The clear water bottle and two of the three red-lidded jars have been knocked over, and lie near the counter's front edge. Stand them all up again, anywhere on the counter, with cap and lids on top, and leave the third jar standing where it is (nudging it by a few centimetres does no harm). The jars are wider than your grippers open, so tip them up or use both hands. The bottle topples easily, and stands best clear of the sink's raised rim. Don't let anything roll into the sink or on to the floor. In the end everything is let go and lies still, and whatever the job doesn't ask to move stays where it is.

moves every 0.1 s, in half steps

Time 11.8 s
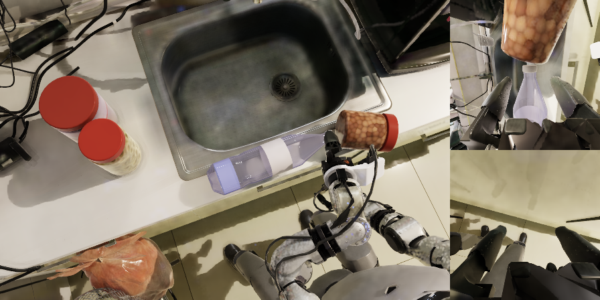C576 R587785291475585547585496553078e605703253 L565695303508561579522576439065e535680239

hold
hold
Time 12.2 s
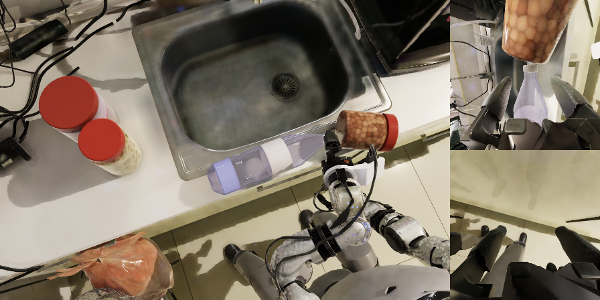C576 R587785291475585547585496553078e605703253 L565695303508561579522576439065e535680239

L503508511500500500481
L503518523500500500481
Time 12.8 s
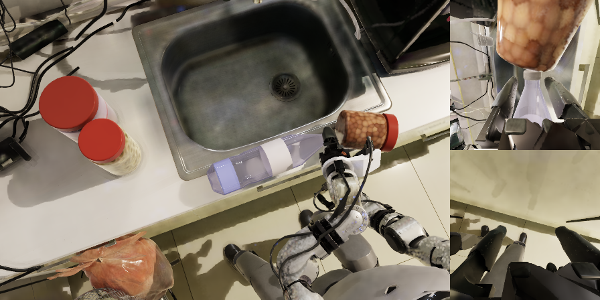C576 R587785291475585547585496553078e605703253 L565699309507560579522577440046e538681239

L504510509
L506510510
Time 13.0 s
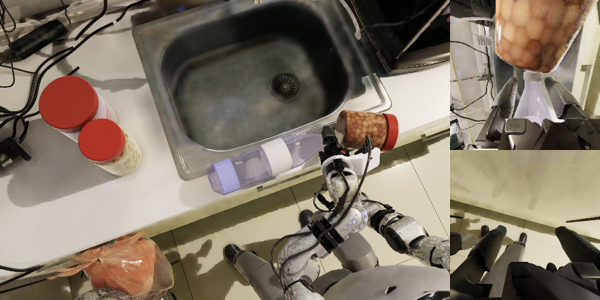C576 R587785291475585547585496553078e605703253 L565699310507560579522577440046e539681239

L505514512
L505512512
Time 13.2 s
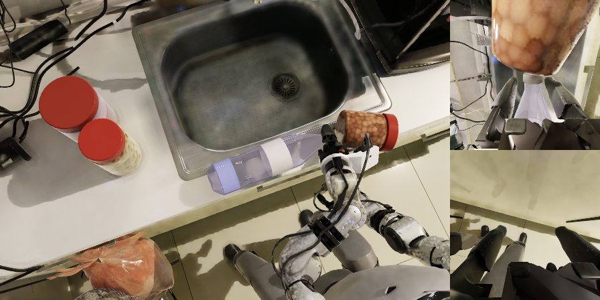C576 R587785291475585547585496553078e605703253 L565700311507560579522577440046e539681239

L507512511
L507510509
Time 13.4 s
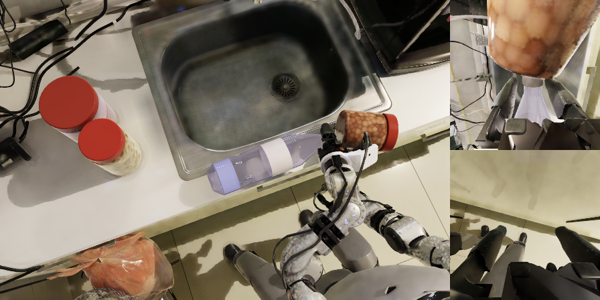C576 R587785291475585547585496553078e605703253 L565701312507561579522577440046e540681240

L505504503498502499460
L504500500498502499460
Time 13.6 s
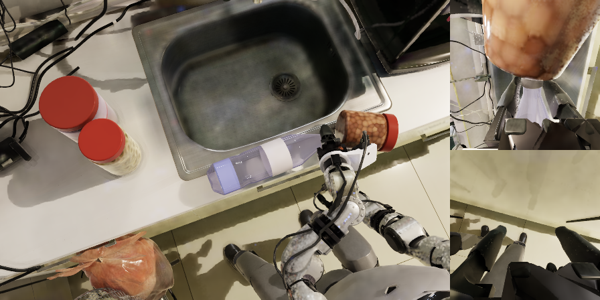C576 R587785291475585547585496553078e605703253 L565702312507561579522576439035e540681240

L507498500500502500465
L507498500501502498466
L507498500500502500466
L507498500
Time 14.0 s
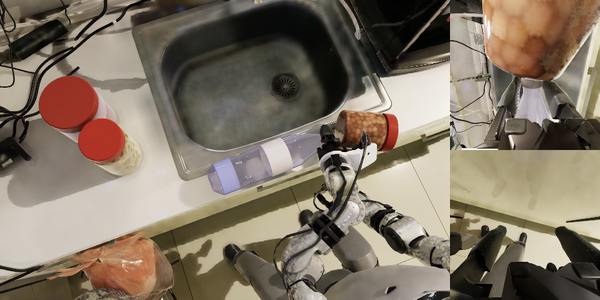C576 R587785291475585547585496553078e605703253 L565702312507561579522576439035e540681240

L505498499
L505498499
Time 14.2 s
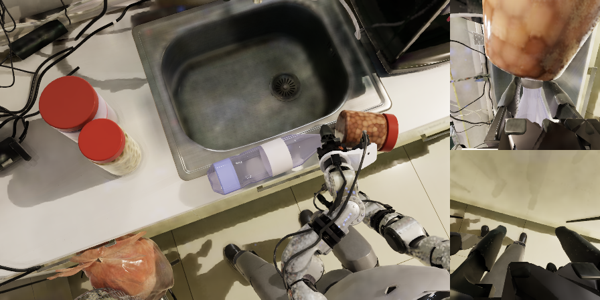C576 R587785291475585547585496553078e605703253 L565702312507561579522576439035e540681240

L504498500
L504498500
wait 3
L502474501503502490490
L500450500508500482490
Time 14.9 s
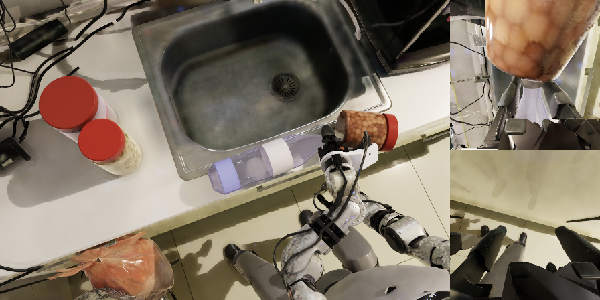C576 R587785291475585547585496553078e605703253 L566700312509561579523575439035e540681240

L495418501513500470490
L487400499514498464490
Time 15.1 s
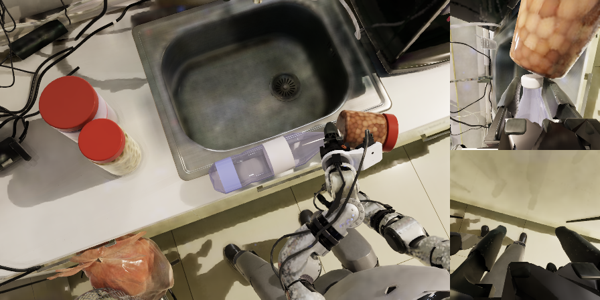C576 R587785291475585547585496553078e605703253 L566696312514558580528575440035e539680240

L479390497517498459490
L473384495518496457490
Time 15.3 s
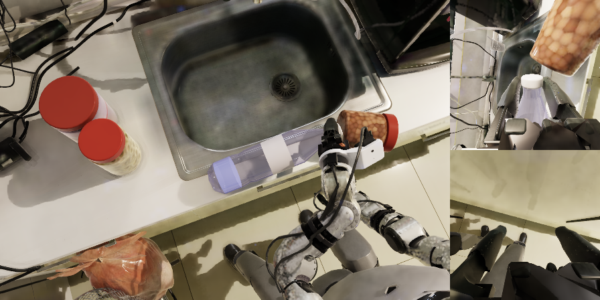C576 R587785291475585547585496553078e605703253 L564684311521551583539574445035e536679240

L466386491519498456490
L459388490518498455490
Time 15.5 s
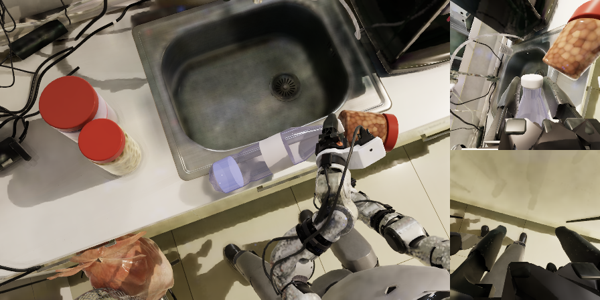C576 R587785291475585547585496553078e605703253 L562675311528544586549570448035e534679240

L450394487522496455490
L444400485521494457490
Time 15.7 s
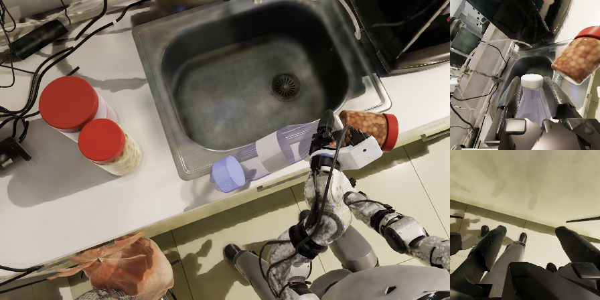C576 R587785291475585547585496553078e605703253 L558666309532534588559566453035e532678239

L437406481525492459490
L433412479526490460490
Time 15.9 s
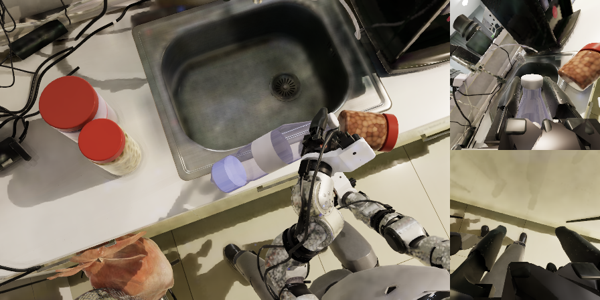C576 R587785291475585547585496553078e605703253 L555660308534526590565562457035e531678239

L428418476529486464490
L424420476529484466490
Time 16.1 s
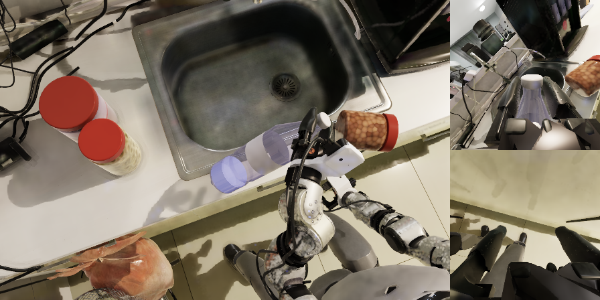C576 R587785291475585547585496553078e605703253 L548652306532515593574557465034e531679238

L419424473529482466490
L417428472529480466490
